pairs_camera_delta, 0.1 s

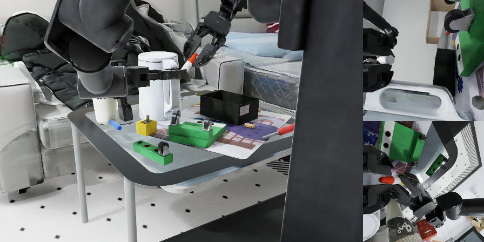R 32 -187 1045, -58 81 -12, -82 -57 9, 18. L -3 -147 1036, 90 -13 42, -44 -20 88, 15. Camera 387, 0 -94 -33

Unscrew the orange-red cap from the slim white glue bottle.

R: position x=+2 y=+0 z=+1 rotation rx=+14.0 ry=-19.9 rz=+2.7 grip=-18 | L: position x=+1 y=+0 z=+0 rotation rx=+0.0 ry=-0.1 rz=+0.0 grip=-15
